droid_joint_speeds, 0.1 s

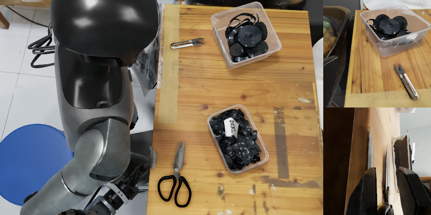R joints 41 -26 3 4 -95 -36 -57, 50 -145 23, 80 57 -20, 29 -8 95, 17. L joints 11 17 78 -42 -23 49 -82, 158 281 182, 91 -33 -24, -34 -94 1, 82. Camera 71 -239 853, 6 28 -96, 98 -20 0

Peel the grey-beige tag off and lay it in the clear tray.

[-0.11, -0.07, 0.27, 0.16, 0.01, 0.23, -0.09, 0.80, 0.00, 0.00, 0.00, 0.00, 0.00, 0.00, 0.00, 0.00]
